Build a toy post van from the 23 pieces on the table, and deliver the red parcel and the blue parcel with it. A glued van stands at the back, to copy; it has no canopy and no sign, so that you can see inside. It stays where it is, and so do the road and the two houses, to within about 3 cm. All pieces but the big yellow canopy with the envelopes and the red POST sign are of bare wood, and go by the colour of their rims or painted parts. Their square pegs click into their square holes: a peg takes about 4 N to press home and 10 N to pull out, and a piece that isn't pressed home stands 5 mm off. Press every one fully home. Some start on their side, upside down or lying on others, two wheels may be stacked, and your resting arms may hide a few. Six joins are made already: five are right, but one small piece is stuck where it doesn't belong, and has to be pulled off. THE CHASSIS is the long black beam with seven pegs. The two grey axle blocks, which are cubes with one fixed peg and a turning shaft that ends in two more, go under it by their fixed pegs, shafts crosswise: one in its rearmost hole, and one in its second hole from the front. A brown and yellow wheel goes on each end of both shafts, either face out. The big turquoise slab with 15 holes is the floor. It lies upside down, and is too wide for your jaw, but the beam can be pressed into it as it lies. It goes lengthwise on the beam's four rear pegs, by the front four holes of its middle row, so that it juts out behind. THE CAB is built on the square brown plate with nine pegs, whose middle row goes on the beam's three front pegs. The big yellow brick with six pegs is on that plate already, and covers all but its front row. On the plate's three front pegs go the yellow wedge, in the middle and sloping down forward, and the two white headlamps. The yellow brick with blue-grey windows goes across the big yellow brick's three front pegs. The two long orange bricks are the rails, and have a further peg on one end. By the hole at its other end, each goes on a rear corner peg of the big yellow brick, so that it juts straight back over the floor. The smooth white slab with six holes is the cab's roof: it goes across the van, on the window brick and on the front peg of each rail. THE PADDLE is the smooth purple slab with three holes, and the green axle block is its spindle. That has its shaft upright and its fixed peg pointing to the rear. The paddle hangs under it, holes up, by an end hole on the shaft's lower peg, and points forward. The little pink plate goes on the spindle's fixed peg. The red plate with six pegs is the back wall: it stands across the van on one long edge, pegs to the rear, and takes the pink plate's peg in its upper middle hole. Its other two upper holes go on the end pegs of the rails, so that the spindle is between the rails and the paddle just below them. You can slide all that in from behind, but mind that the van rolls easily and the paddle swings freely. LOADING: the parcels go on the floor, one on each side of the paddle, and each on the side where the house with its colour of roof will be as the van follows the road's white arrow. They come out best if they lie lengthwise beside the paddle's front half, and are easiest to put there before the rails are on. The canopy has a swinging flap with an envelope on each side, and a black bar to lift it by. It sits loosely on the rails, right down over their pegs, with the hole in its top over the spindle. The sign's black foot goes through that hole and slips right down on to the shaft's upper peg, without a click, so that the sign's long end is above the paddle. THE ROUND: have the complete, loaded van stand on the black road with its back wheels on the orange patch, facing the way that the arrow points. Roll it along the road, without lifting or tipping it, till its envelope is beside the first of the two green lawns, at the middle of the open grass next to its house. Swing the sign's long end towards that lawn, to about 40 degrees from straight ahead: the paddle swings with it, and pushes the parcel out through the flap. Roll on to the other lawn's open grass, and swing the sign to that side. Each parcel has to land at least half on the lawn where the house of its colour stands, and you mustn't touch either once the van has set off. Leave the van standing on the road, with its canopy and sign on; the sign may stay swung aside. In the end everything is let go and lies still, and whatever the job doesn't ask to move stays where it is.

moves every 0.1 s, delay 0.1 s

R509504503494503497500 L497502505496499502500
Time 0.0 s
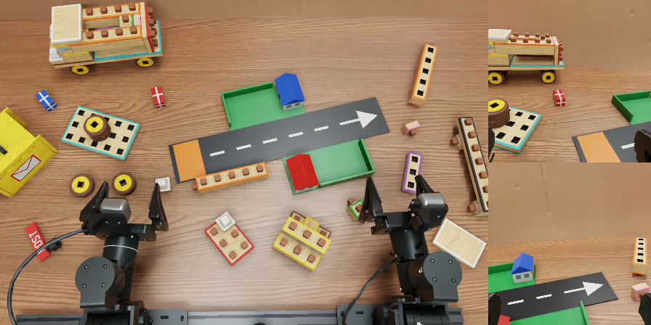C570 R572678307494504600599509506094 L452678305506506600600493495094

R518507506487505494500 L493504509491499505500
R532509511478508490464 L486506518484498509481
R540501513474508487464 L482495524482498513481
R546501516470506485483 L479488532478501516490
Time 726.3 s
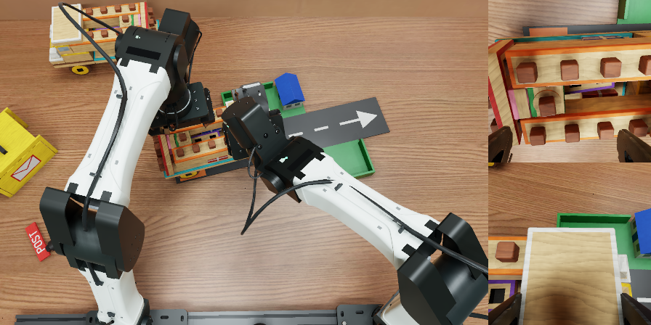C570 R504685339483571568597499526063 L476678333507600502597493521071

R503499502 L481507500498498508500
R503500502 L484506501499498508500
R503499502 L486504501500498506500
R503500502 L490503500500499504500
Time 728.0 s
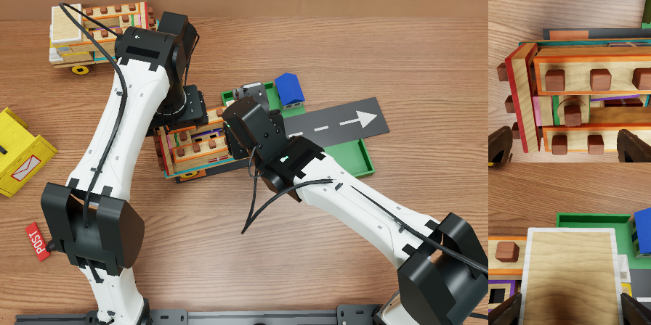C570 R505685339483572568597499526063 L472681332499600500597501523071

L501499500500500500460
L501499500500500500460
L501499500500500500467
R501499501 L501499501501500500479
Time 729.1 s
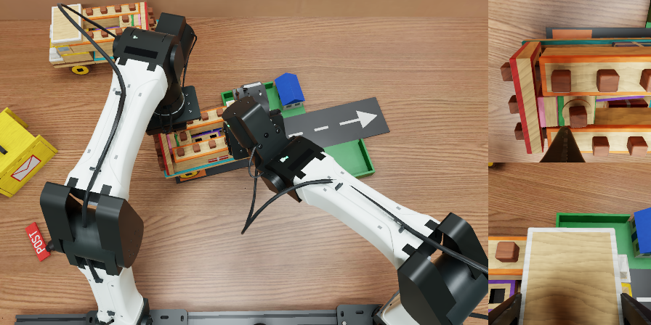C570 R505685339483572568597499525063 L468682332500600498597500524000

L468496489502502470500
L475503490506505461500
L482515491513506457500
L488522493519506455500
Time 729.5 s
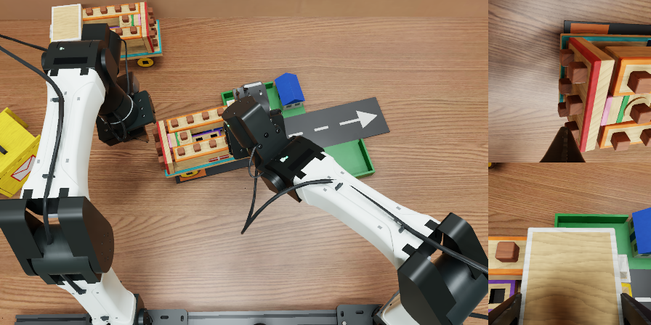C570 R505685339484571568597498525063 L453686328531595501591470530000

L502519495520505462500
L514512500520505470500
L523499504516505481500
L525490504511504488500
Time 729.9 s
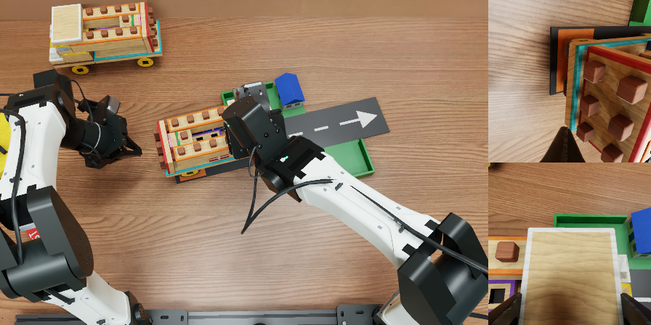C570 R505685339484571568597498525063 L453696327559580512576440524000

L517487505508502493500
L513488503506502495500
L508491502504501497500
L506493501504501497500
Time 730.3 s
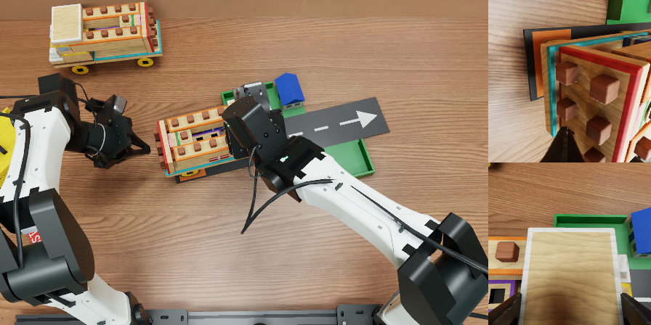C570 R505685339484571568597498525063 L455694328562577515574436520000

L506493501503501498500
L506493501503501498500
L505494501503501499500
L503496501
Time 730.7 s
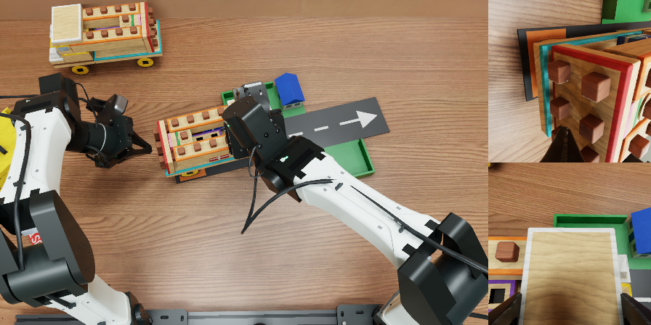C570 R505685339484571568597498525063 L456693328563576516573435519000

hold
hold
hold
hold
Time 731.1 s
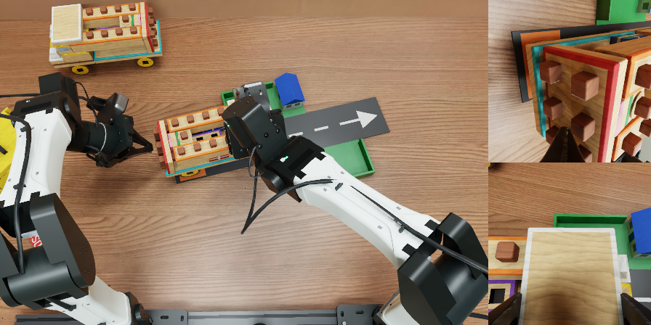C570 R505685339484571568597498525063 L457692328564575517573434518000

L503500500
L506499501
L508499501
L507498501500500499500
R497500499499499501490 L508497500
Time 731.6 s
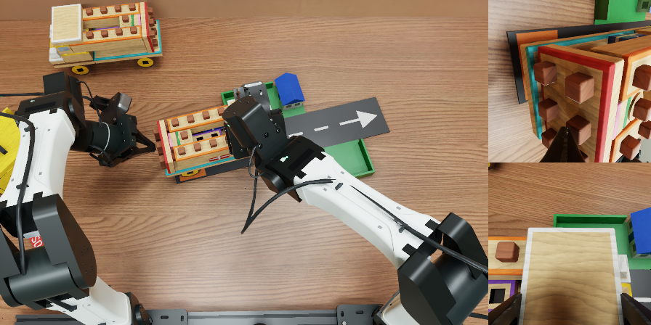C570 R505685340484571568597498524063 L458692328563575517573434518000

R494499498499498502490 L510497500500501498500
R491499497499498502490 L512496500500502497500
R488499496499497503490 L513495499500502496500
R476497492499494506490 L524491500502504493500
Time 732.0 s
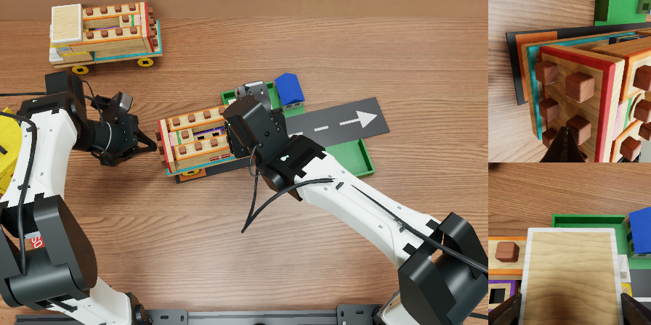C570 R506685340485571568597498524063 L459692329563576517574435518000

R467496488499492508490 L533489500502506490500
R464495488499491508490 L535487500502506489500
R464496488498491509490 L533487498501506488500
R464496487498491509490 L531487497501506488500
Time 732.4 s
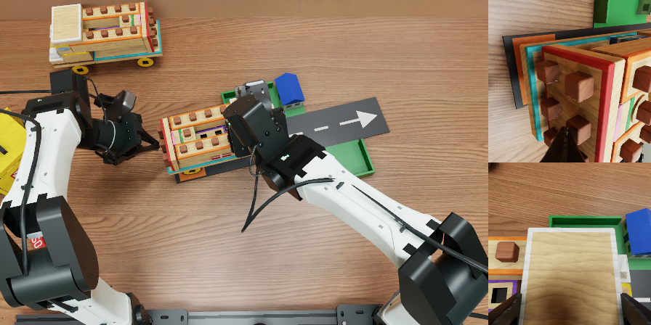C570 R507684340486571569597496523063 L460693330562577518575436516000

R464497487498491509490 L530486497501506487500
R464498487497491510490 L529486497501506487500
R470499489497492508490 L523488497501504489500
R475500491497493507490 L518490496500503490500
R479500492498494507490 L514491496500503491500
R481501493498495506490 L511492496500502492500
R484502493497495505490 L508493496500502493500
R487502494498496505490 L506494496500501494500
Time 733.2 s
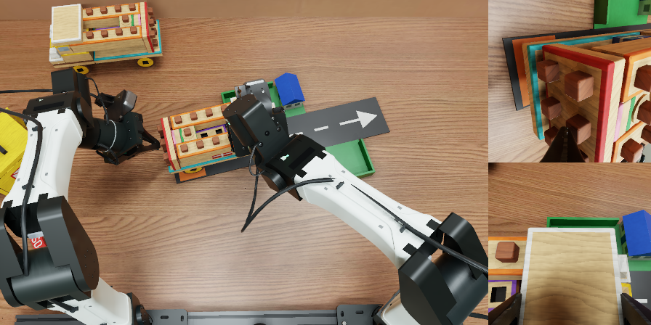C570 R507684340487571570597496523063 L460693330562577518575436517000

R489502495498497505490 L504495496500501495500
R492503496498497504490 L502496496499501496500
R493503496498497503490 L500496496499500496500
R492503496498497503490 L500496497500500497500
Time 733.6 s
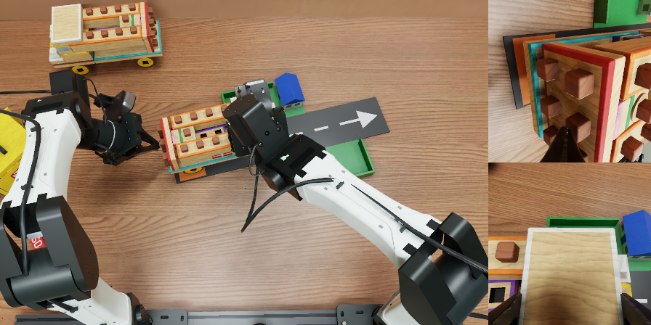C570 R507684340487571570597496523063 L460693329562576517574435517000

R492503496498497503490 L500496498500500497500
R492503496498497503490 L501497498500501497500
R492503496498497503490 L501497498500501497500
R492503496498497503490 L502497498500501497500
R492503496498497503490 L501497498
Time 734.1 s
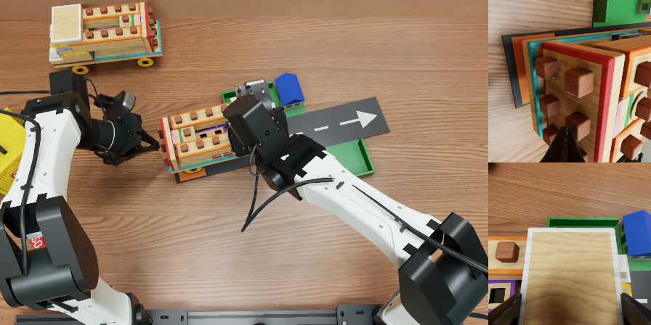C570 R507684341487571570597496523063 L460692329563576517574435517000

R492503496498497503490 L501497499
R492503496498497503490 L501498500
R493503496498498503490
R495502496499498502490
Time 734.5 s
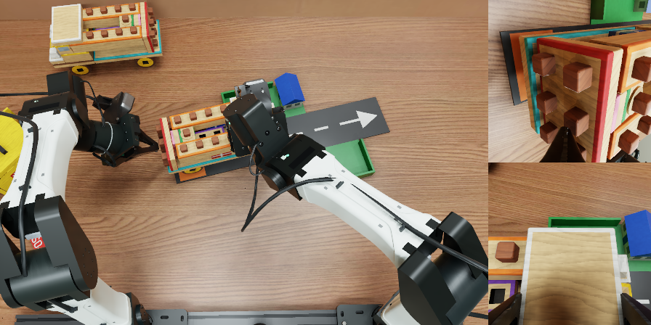C570 R506684341486571569597497523063 L460692328564575517573434517000

R497502497
R497502497
R497502497
R497501497
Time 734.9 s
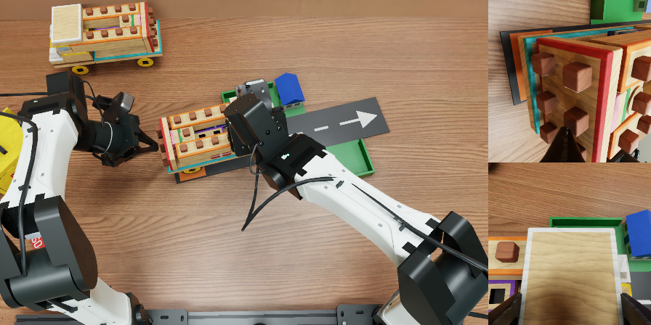C570 R506685341485571569597497524063 L460692328564575517573434517000

R498501497
R498501497
R498501497
R498500497 L501499501
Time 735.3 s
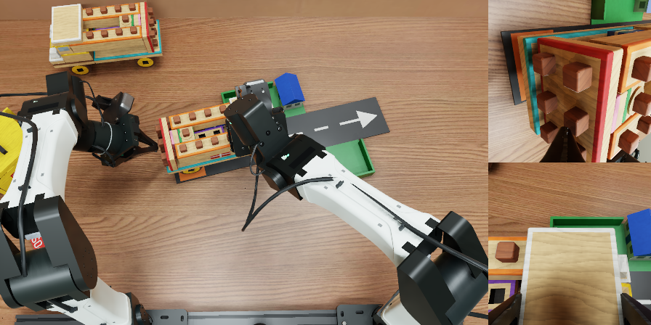C570 R506685341485571569597498523063 L459692328564575517573434517000

R498500497 L501499501
R499500497 L501499501
R499500497 L501499501
R499499498
R499499498
R499499498
R499499498
R499499498
R499499498
R500499498 L498500500
R501500499 L495500500500499501500
L494501503
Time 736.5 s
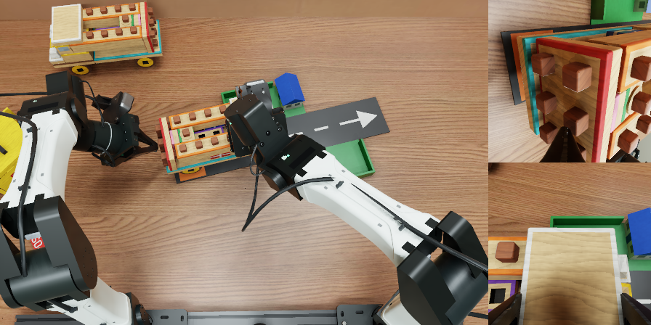C570 R506685341484571569597499523063 L459692328564575517573434517000

L494501506
L497501506
L500502505500499500500
R498499498 L503501503500500499500
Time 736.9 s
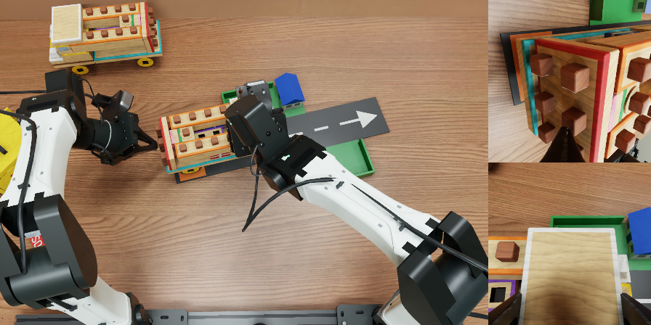C570 R506685340484571569597499523063 L459691329564575517573434517000

R495498498499499500490 L506500503
R493498497499498501490 L508499504500501498500
R491497496 L511498504500501497500
R479495492499495504490 L524494504501504493500
R469494489499492506490 L535491504502505490500
R466493488499491506490 L538490504502506489500
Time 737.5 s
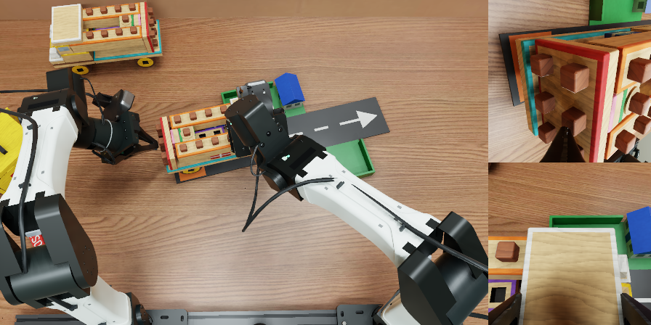C570 R507685340485571569597498522063 L460691329564575516574434516000

R465494488499491507490 L536490503502505488500
R463495488498490507490 L533489502501505488500
R463496488498490508490 L532489501501505487500
R463496489498490508490 L530488501502504487500
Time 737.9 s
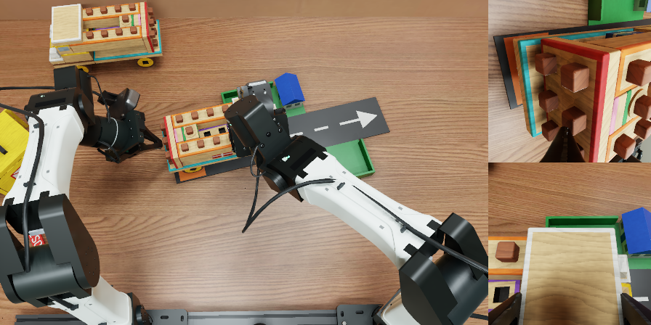C570 R507685340487570570598497521063 L462692330563576516574435516000

R470497491498491506490 L522491501501503489500
R475498493498493505490 L516493501501502491500
R479499494498493504490 L511494501501501492500
R482499495498494504490 L507495500500500493500
R484499496498495503490 L505496500500500494500
R487500497498496503490 L502497501501499495500
R487500497499496503490 L502497502501499496500
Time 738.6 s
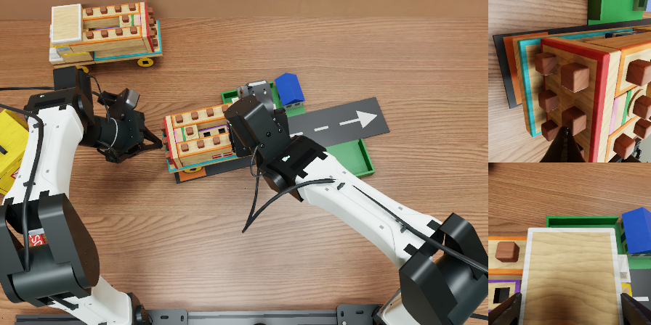C570 R507685340487571570598497522063 L461692330564576515574435516000

R490500498499496502490 L500498501500499497500
R492500499499497502490 L497499501
R494501500499498501490 L494500501500498498500
R496501500 L494500502
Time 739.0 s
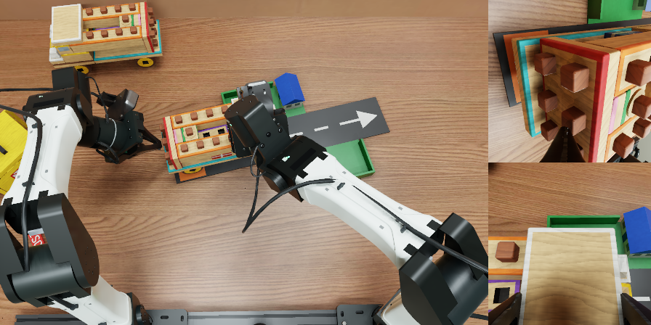C570 R507685340486571569597498522063 L461691329565575515573434517000

R496500500 L495501502
R496500501 L495501502
R496500501 L495502502
R496500501 L495502502
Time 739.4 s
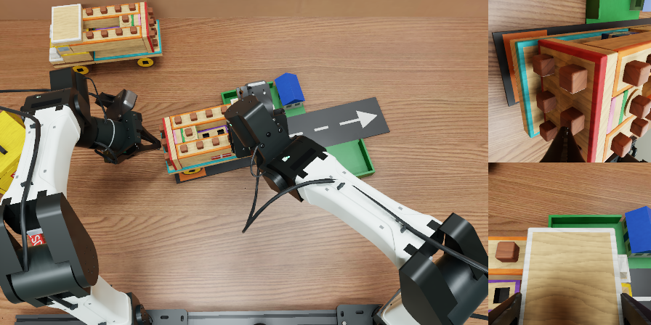C570 R507685340485571569597498523063 L461691329565574516572433517000

R496500501 L495502502
R497500501 L493505501499499503500
R498500502 L493506500499499504500
R499500502 L494507500499499504500
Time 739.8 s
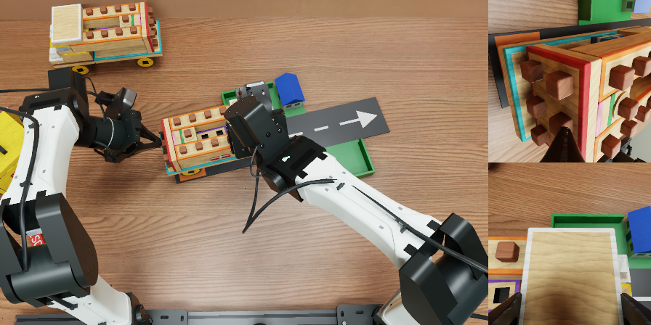C570 R506685340484571568597498524063 L462690330567572517570431516000

R499500502 L495507499499499504500
R499499502 L495507499499499504500
R499499502 L495506499498499503500
R499499502 L496506498498500503500
R499499502 L497505498498500503500
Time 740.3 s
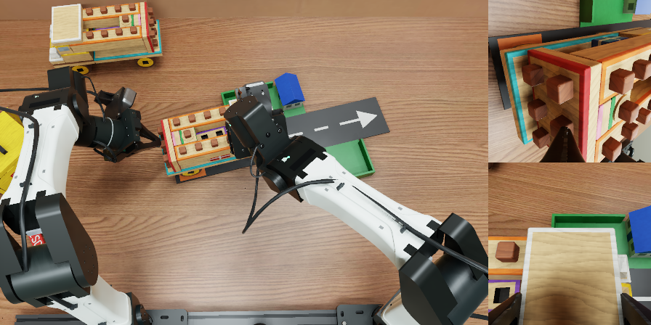C570 R506685340484571568597499524063 L461690330567573517571431516000

R499499502 L498505498
R499499502 L498504498
R500499502 L498504499
L499503499
